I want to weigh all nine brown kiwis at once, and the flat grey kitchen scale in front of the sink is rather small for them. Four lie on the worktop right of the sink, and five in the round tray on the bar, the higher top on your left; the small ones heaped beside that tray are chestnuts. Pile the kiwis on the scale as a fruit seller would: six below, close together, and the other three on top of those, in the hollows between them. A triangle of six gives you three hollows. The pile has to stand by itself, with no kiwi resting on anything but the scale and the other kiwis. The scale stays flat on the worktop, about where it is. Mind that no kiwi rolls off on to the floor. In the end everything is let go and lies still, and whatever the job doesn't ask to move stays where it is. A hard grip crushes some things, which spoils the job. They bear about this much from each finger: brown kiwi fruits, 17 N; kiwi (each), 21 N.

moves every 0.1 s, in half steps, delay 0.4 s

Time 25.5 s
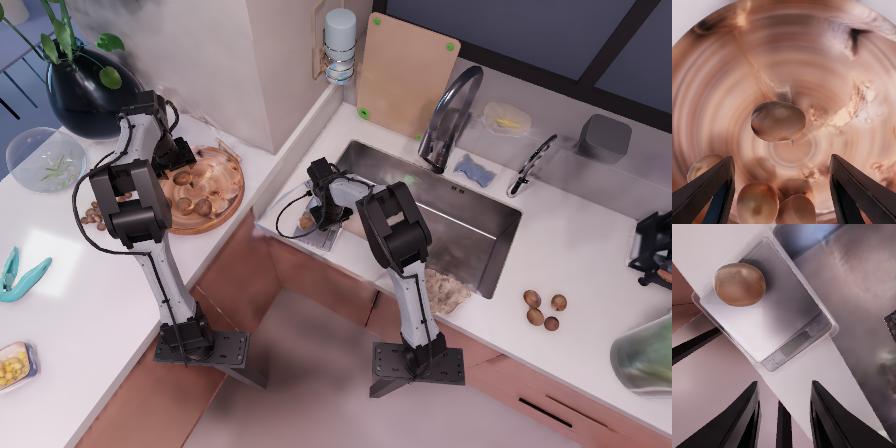C563 R501748380491599513587502550036 L400720404492598517587499550065

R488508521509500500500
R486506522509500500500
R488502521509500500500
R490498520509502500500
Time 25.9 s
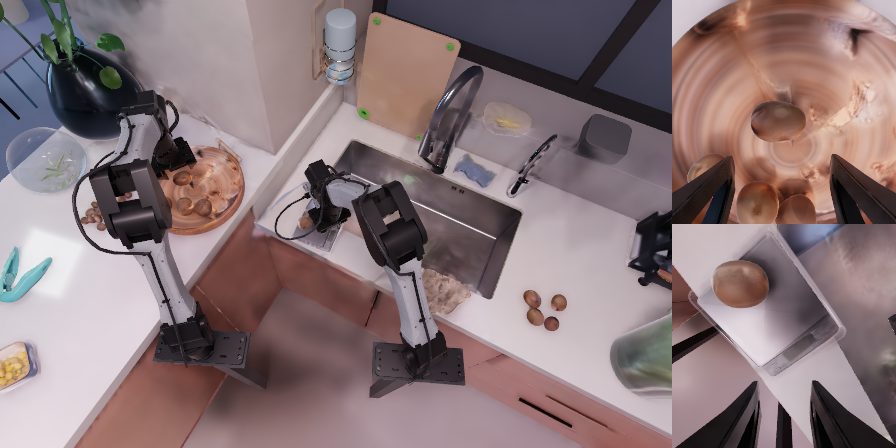C563 R500751380492599511586502551036 L400720404492598517587499550065

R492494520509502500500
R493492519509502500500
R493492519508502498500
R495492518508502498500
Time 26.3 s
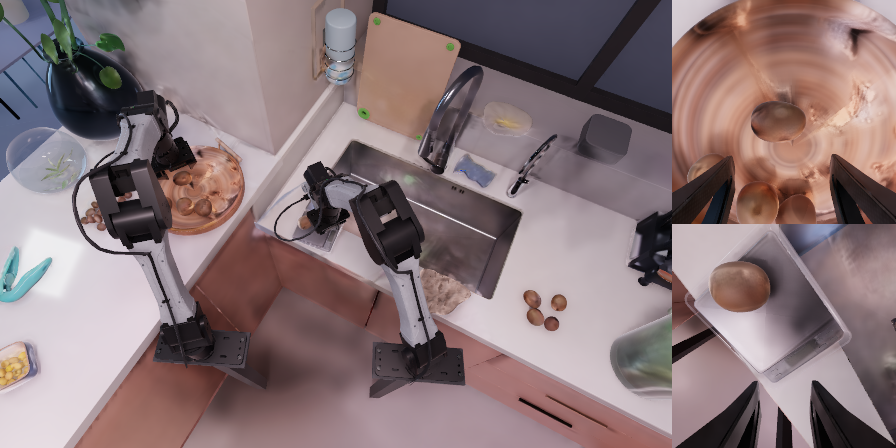C563 R499753380491599511586502551036 L400720404492598517587499550065

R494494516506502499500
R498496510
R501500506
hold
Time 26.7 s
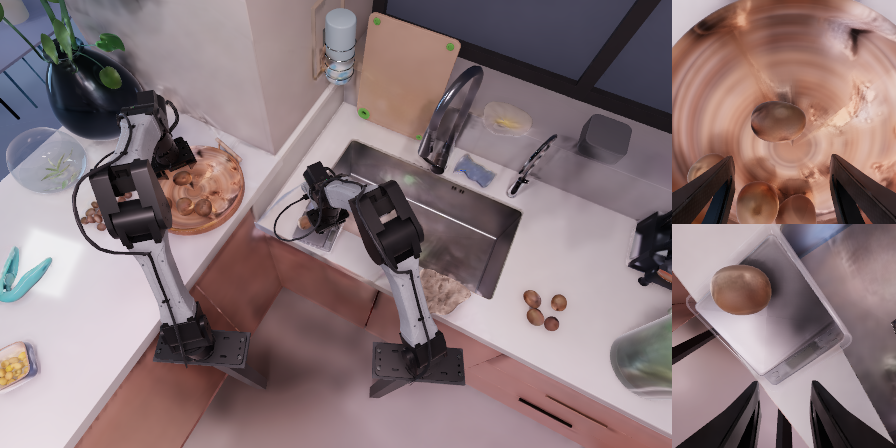C563 R499753381491599512586501551036 L400720404492598517587499550065

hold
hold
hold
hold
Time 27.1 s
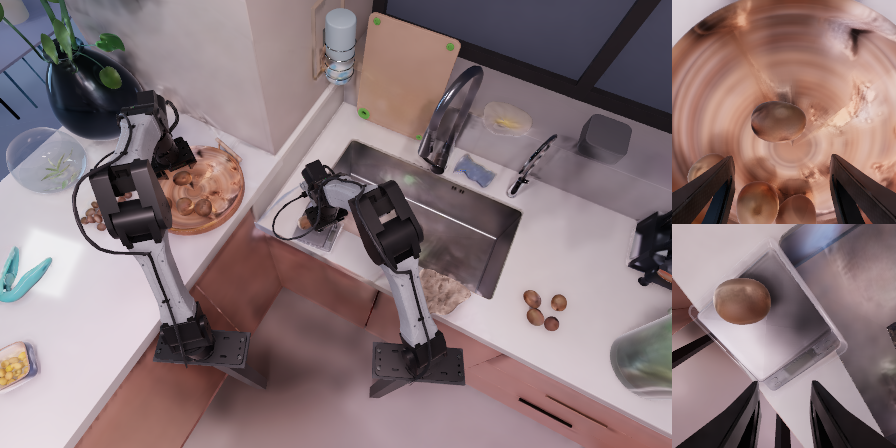C563 R498752382491599515586500551036 L400720404491598516587499550065

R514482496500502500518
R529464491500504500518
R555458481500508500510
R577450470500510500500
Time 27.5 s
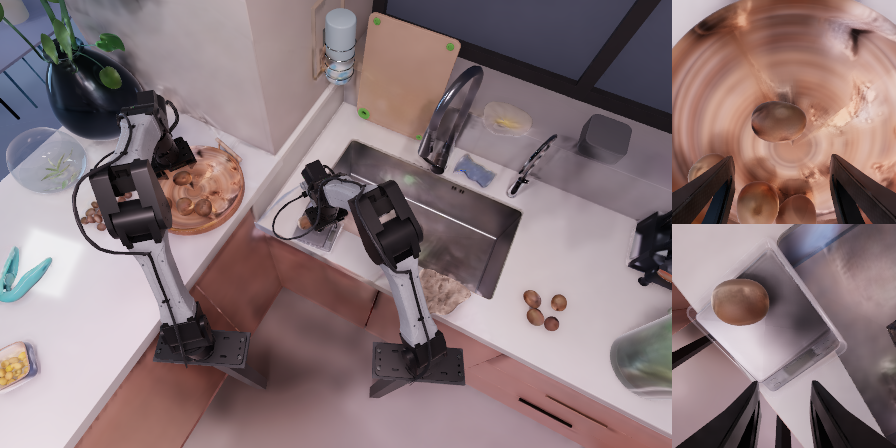C563 R498752382491599515586500551036 L400720404491598516587499550065

R592446470501514502500
R592454474504512503500
R589466473504510503500
R587476470504506503500
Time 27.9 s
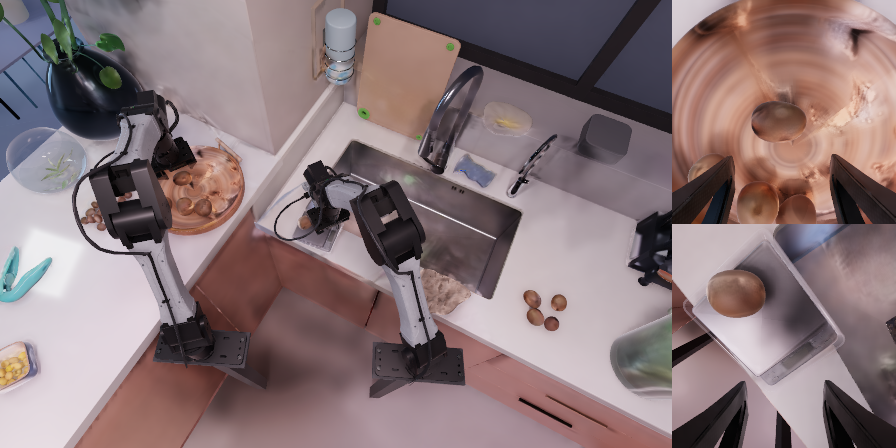C563 R501751380492599514587500549053 L400720404491598516587499550065

R559480481
R558478482504502505500
R560478482505502506500
R575480471505504506500
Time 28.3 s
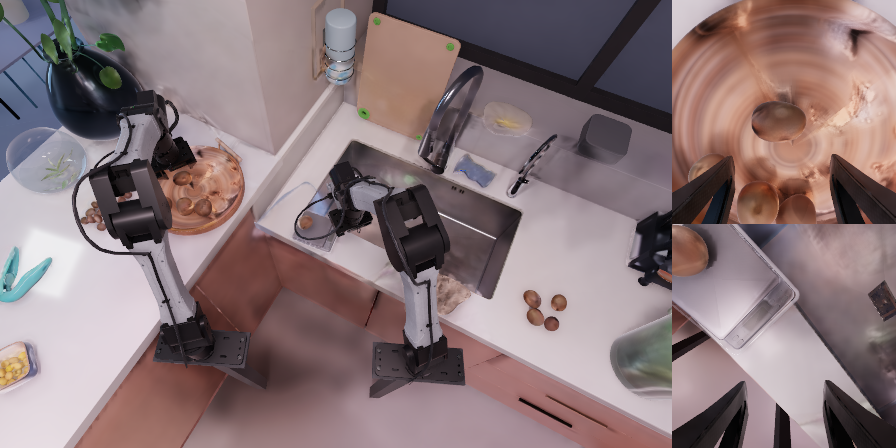C563 R517747376494599513592500540053 L400720404491598517587499550065

R558480477505502506500
R557482480505500506500
R559484479505500506500
R570486469505500506500
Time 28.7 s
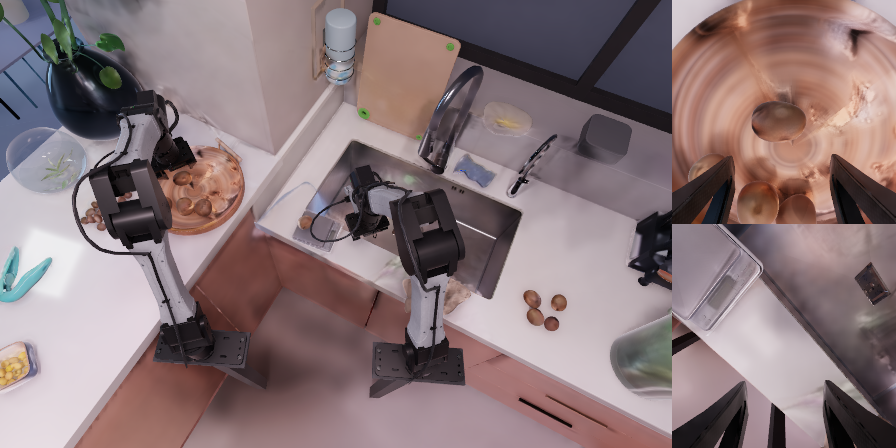C563 R528747373495599513594500535053 L400720404491598517587499550065

R555484476504500505500
R553484477504500505500
R556484478505500506500
R570488467503502507500
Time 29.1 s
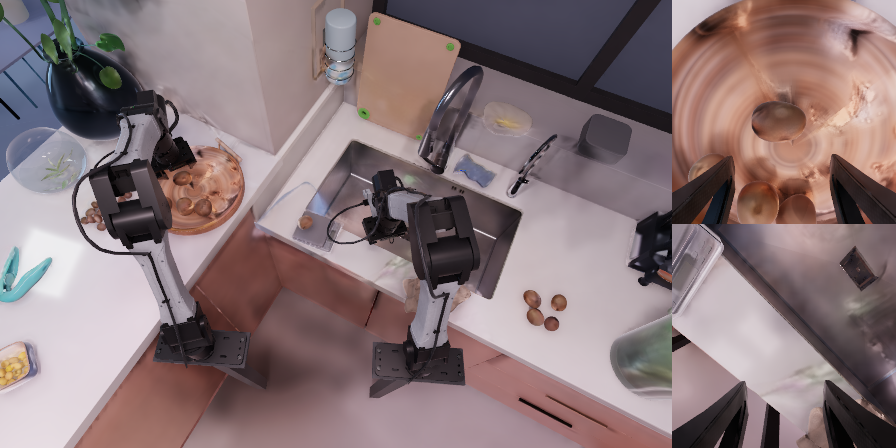C563 R539747369496599514595500530053 L400720404491598517587499550065

R555488472503500505500
R552488475504498505500
R552488473505496506500
R566488466505500506500
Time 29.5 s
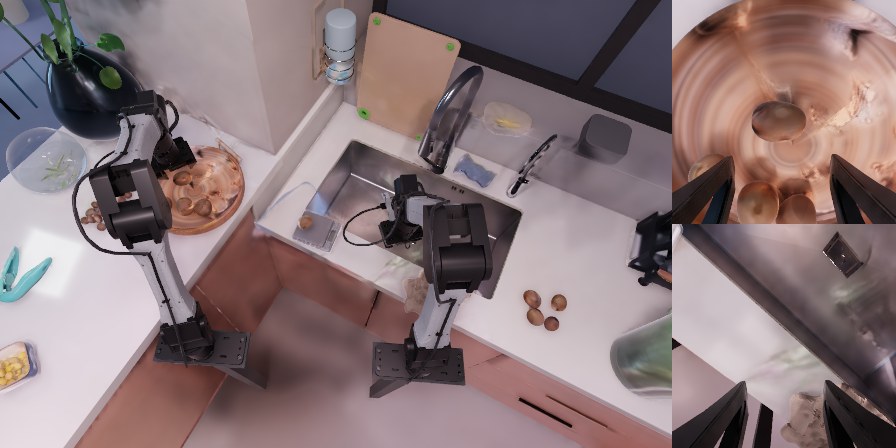C563 R550746366496599514597500525053 L400720404491598517587499550065

R553488472504500505500
R550488474504498505500
R551488472504496505500
R566490466503500507500
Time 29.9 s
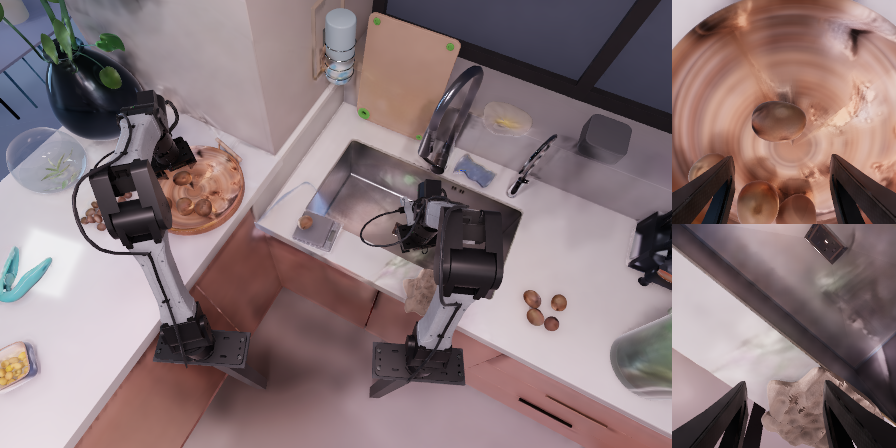C563 R561746363496599514598501521053 L400720404491598517587499550065

R550490470503500505500
R545490470503498505500
R545490470503496505500
R561490465503498507500
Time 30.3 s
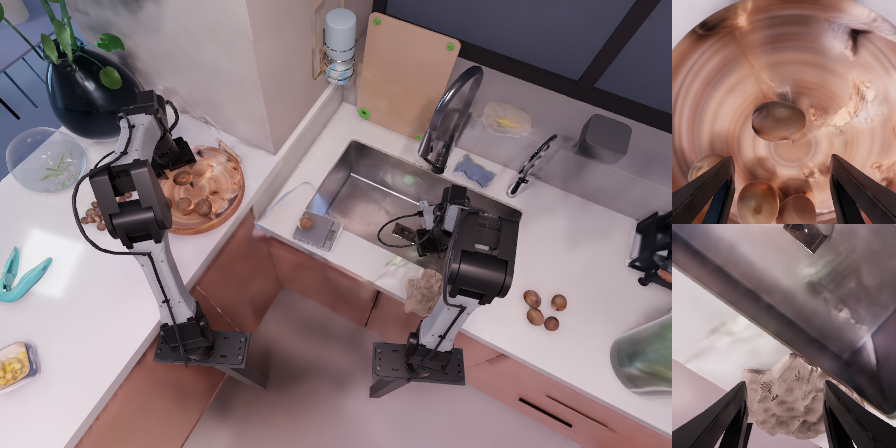C563 R572746360496599515599501516053 L400720404491598517587499550065

R547490469503498505500
R545492474501498506500
R546492476502496508500
R562494473502500508500
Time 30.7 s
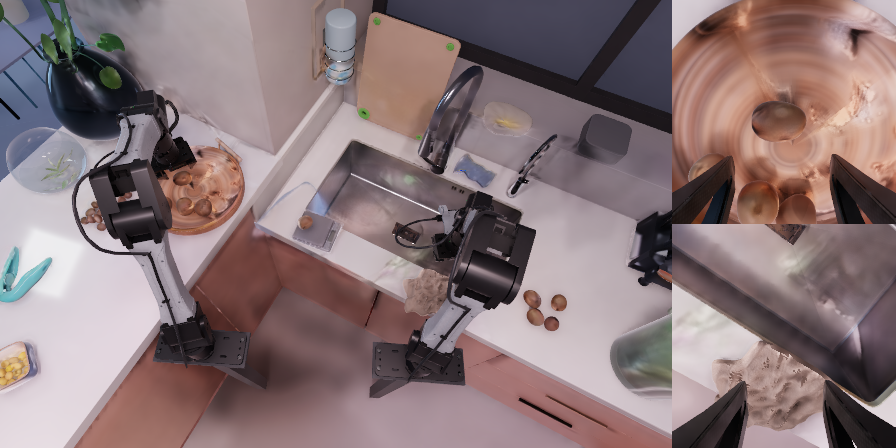C563 R583746356497599516599501511053 L400720404491598517587499550065

R544498472500500509500
R540502472500498509500
R542502471500498509500
R558500468501500511500
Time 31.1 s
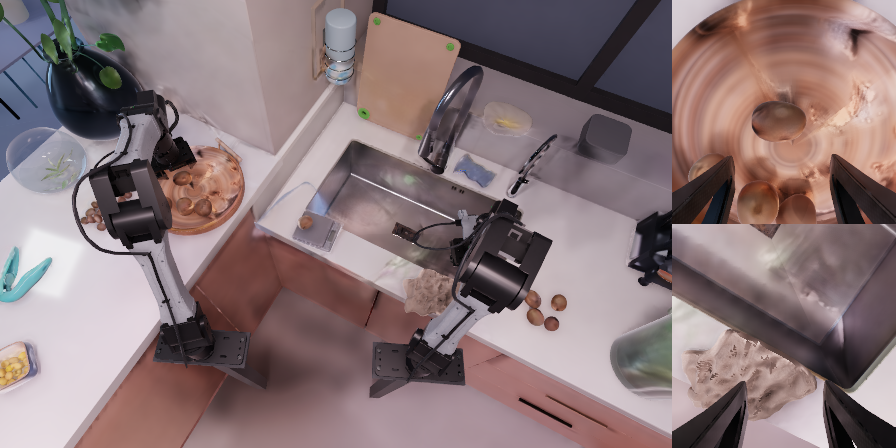C563 R595745352498599517600501506053 L400720404491598517587499550065

R544498472500500509500
R541498474500498509500
R540500472501498511500
R554502470501500511500
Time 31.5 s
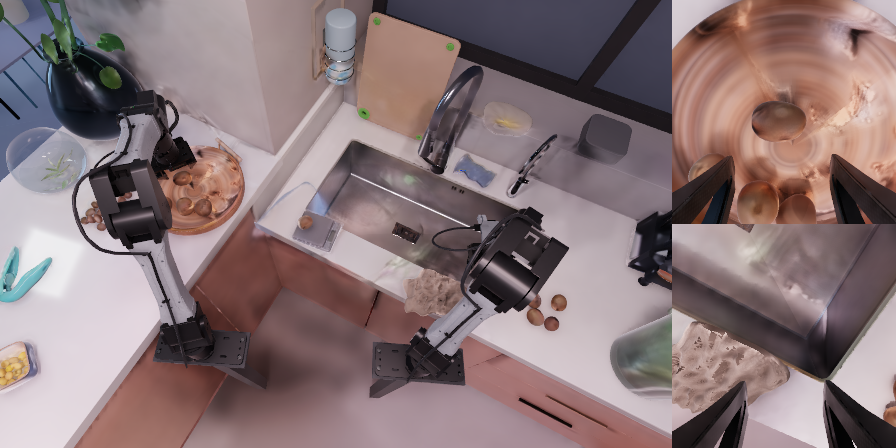C563 R605746349499599517600501501053 L400720404491598517587499550065

R540500472501500511500
R538500473502500510500
R538500473501500511500
R553500471502502513500
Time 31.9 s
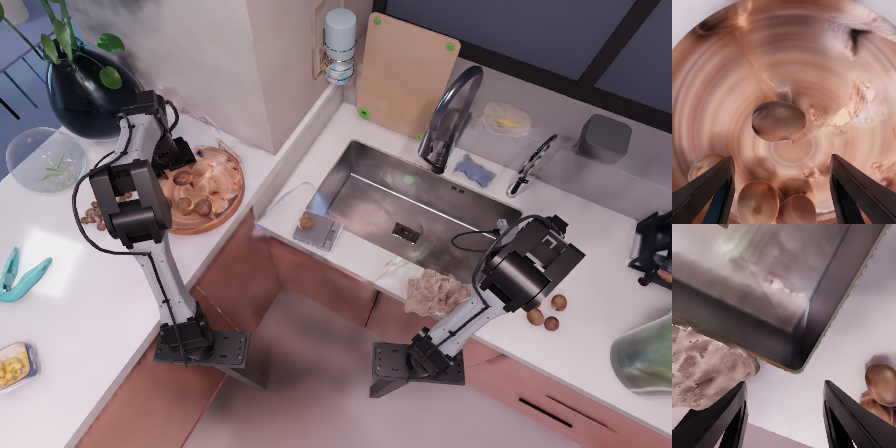C563 R617746345499599516600501497053 L400720404491598517587499550065

R536500474502500510500
R535500472503500512500
R535500472502500513500
R554502474503502512500
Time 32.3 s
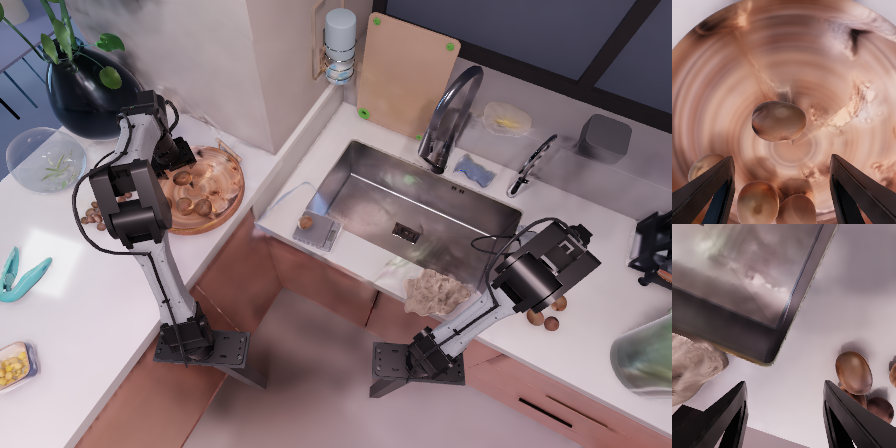C563 R628746342500599516600501493053 L400720404491598517587499550065

R536500478503502512500
R534502473503502512500
R534502473502502514500
R549506472502504514500
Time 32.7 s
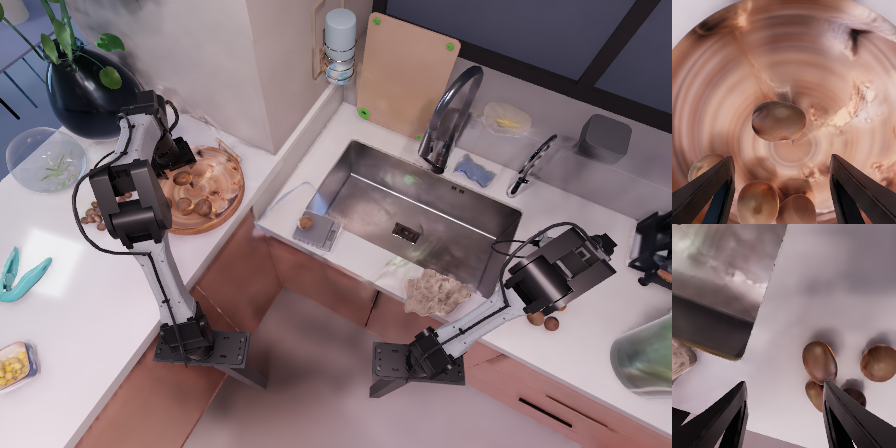C563 R639747338500599516599502488053 L400720404491598517587499550065

R530504479503502512500
R527508474503502512500
R520512477502502514500
R528516480504502514500
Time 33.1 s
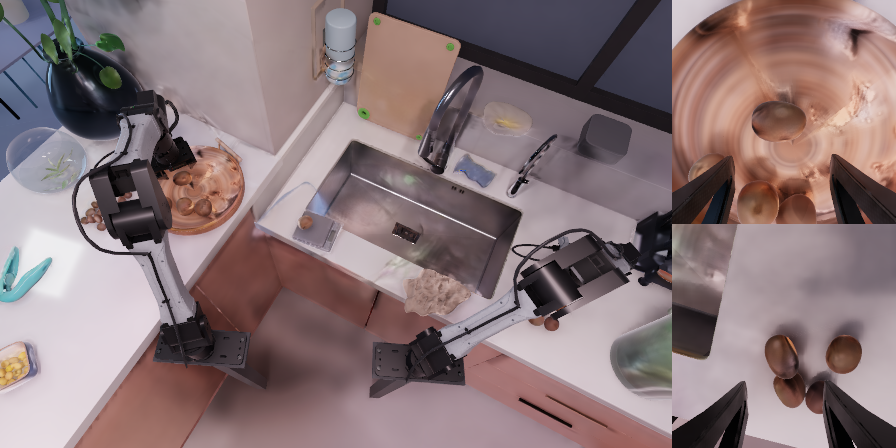C563 R651747335501599516599502483053 L400720404491598517587499550065

R522516485504502514500
R509512482504500514500
R500512487504500514500
R492516493503498512500
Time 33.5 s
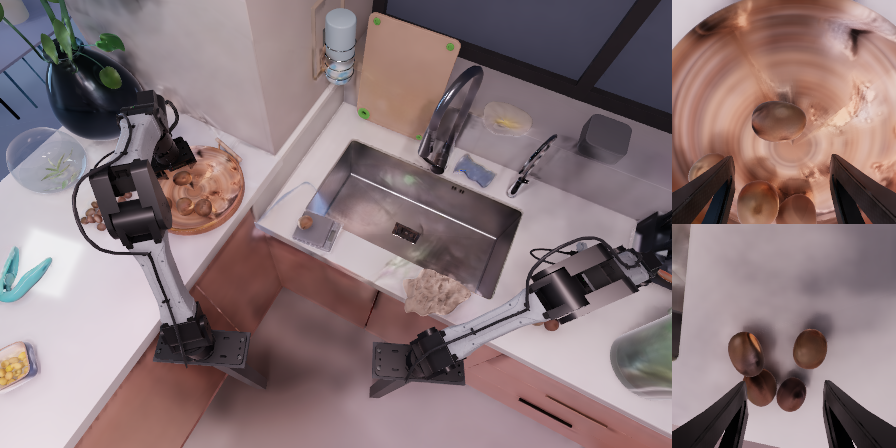C563 R660748331502599516598502479053 L400720404491598517587499550065

R488518494505498511500
R487518495505498511500
R490516494505498511500
R495514494504500509500
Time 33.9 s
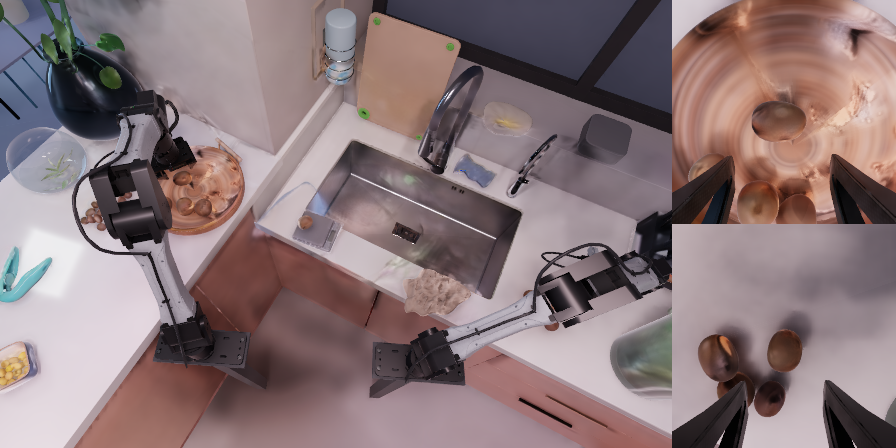C563 R666751329502599516597502476053 L400720404491598517587499550065

R496514495506500508500
R489510496506498508500
R488506497506498508500
R486502498506498508500
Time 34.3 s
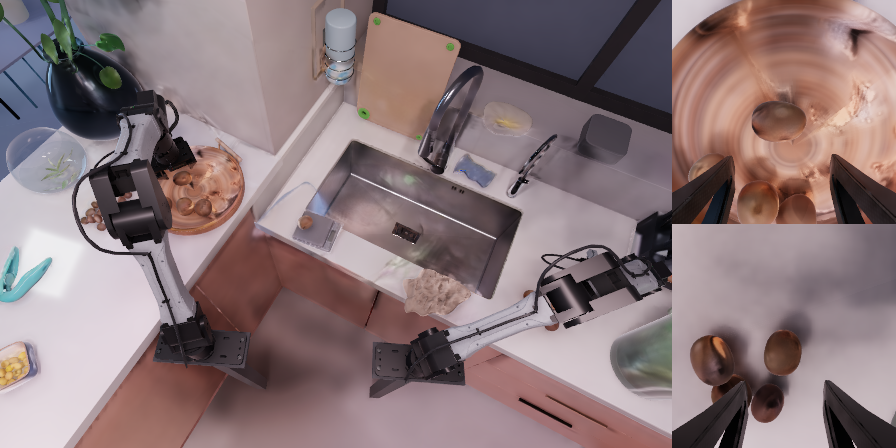C563 R667753328501599516597503476053 L400720404491598517587499550065

R485502501506498508500
R485502501506498508500
R485502501506498508500
R487502500503498507500
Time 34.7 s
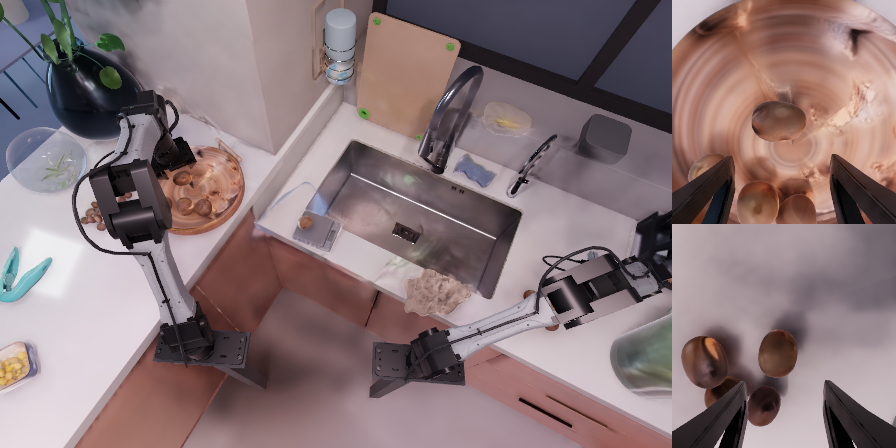C563 R668755328500599516597504475053 L400720404491598517587499550065

R488502499503498505500
R491502500
R494502501
R497502499
hold
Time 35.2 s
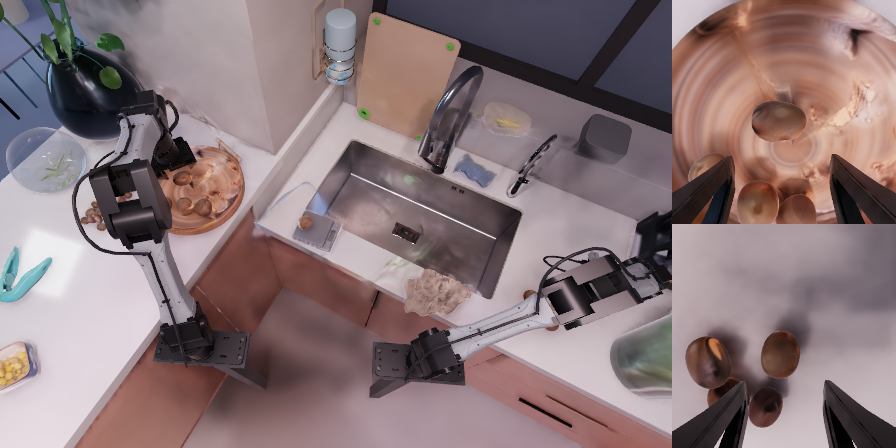C563 R667755328499598518597506475053 L400720404491598517587499550065

hold
hold
hold
hold
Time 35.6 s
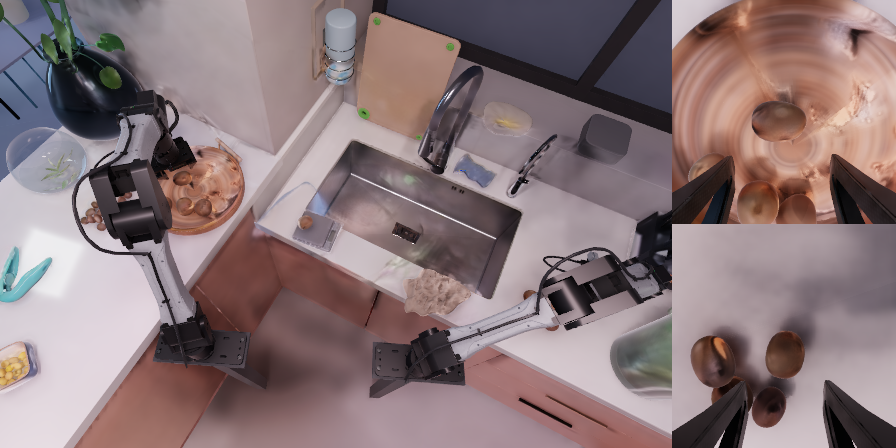C563 R666755328497598519597507476053 L400720404491598517587499550065

R499516503 L495516504
R497532508 L492530506
R496544511 L489548510
R497548512 L486556513
R498538510499500498500 L486556513498498501500
R501530511 L487558515
R502524513 L490558511
R500522513 L491556509
R497524512 L490552507
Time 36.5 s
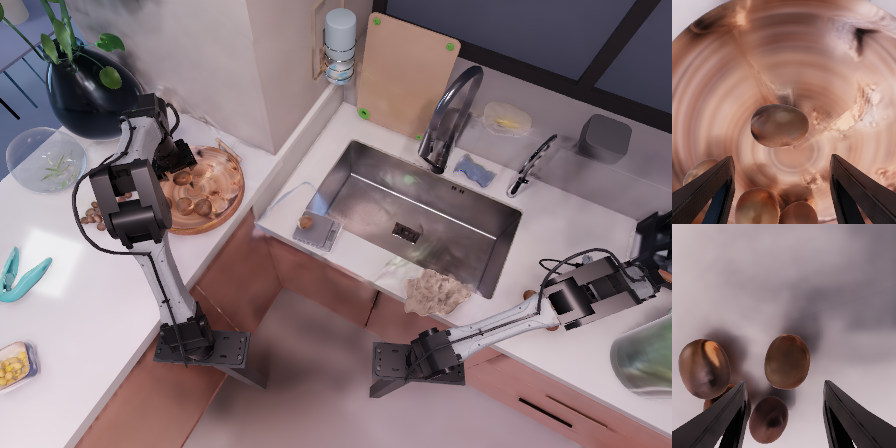C563 R666761328496598518597509476053 L399722404491598517586499550065

R497518512 L491546504
R498520510 L491546504
R498522510 L490546502
R498524510 L490548502
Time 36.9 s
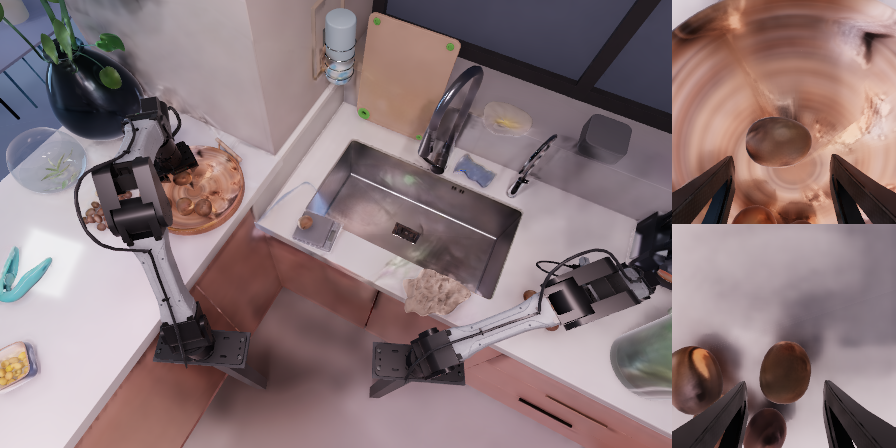C563 R666764328496598518597508476053 L399727406491598517586499550065

R498518510 L490546502
R499510512 L492540502
R501504511 L492536502
R500502509 L491532500
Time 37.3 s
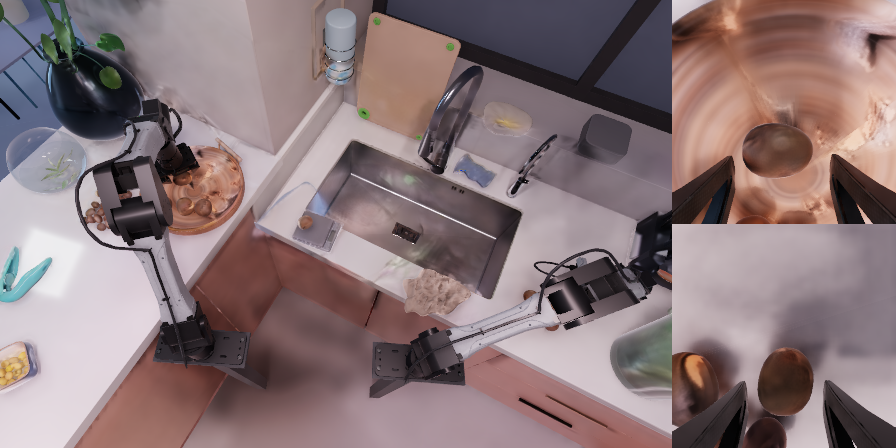C563 R666766329496598518597508477053 L399729406491598518586499550065

R500502509 L491532500
R499502507 L493532499
R499502507 L493530499
R497502504 L496518500
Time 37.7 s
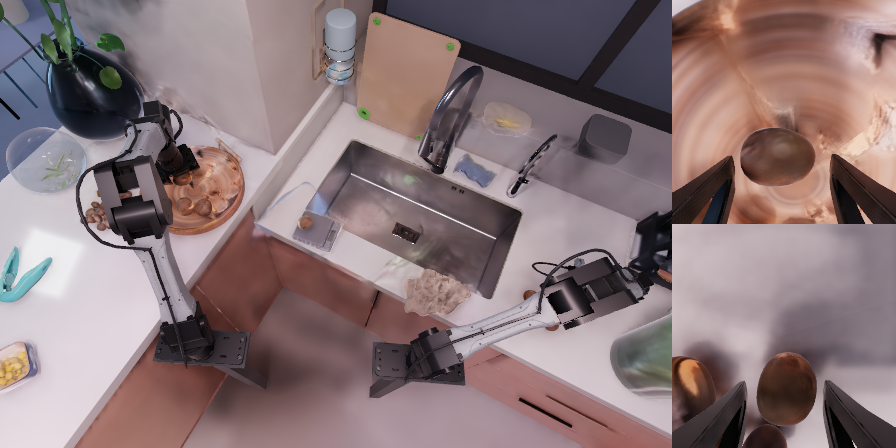C563 R666768329496598518597508477053 L399730407491598518586499551065

L498506501
hold
R503498496
R503498496
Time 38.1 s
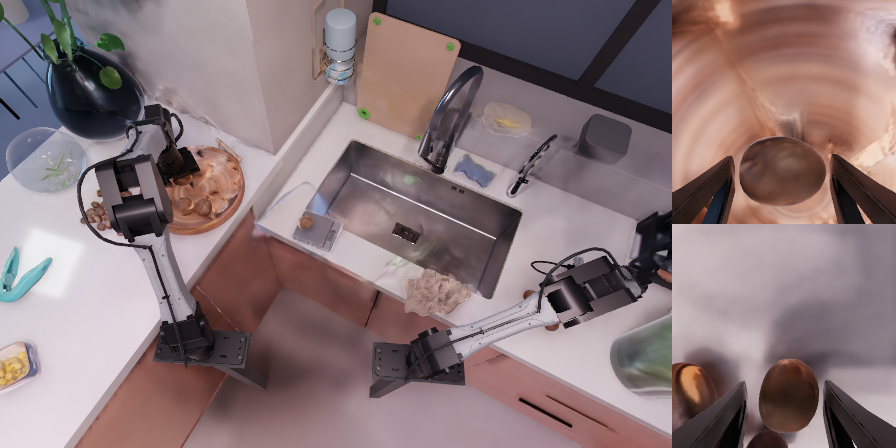C563 R666768330497598518597508477053 L398734406491598516586500551065

R503498496
R503498496
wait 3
R502498499500500500495
R502498499500500500495
R500498500500500500495
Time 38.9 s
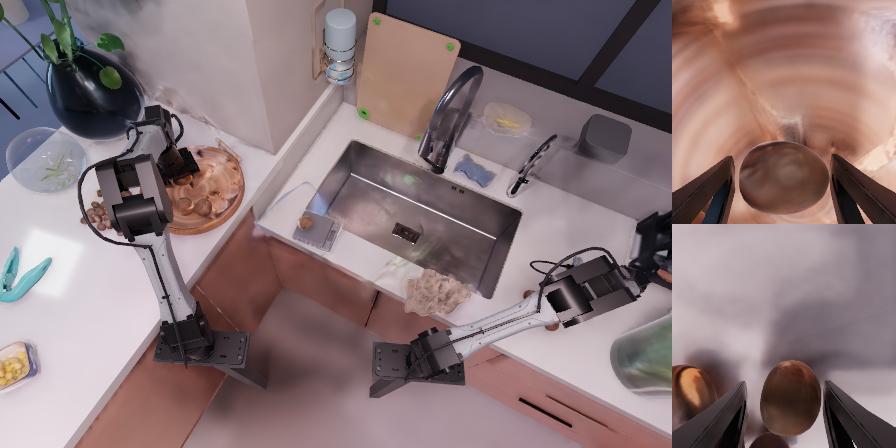C563 R665768330497598518597508476053 L398734407491598516586500551065

R500498500500500500495
R501498502500498500495
R501498502500500500495
R500498500500500500495
R502498499500500500495
